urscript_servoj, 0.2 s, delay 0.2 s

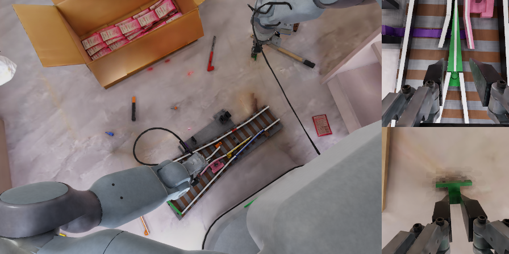R joints 11 72 -135 43 -73 19 24, 504 -349 25, 2 -1 -100, -70 71 -2, 13. L joints -8 -48 112 -105 -53 22 -8, 223 139 70, 2 -26 -97, -99 -11 1, 29. Camera 151 199 1089, 21 -14 -97, -55 -84 0
servoj([0.1919, 1.2489, -2.3577, 0.7576, -1.2818, 0.3288, 0.4124]) # right
rq_move(223) # right
servoj([-0.1328, -0.8310, 1.9502, -1.8336, -0.9326, 0.3924, -0.1467]) # left
rq_move(183) # left

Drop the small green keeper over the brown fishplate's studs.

servoj([0.3681, 1.1591, -2.2943, 1.1638, -1.1125, 0.3745, 0.1124]) # right
rq_move(255) # right
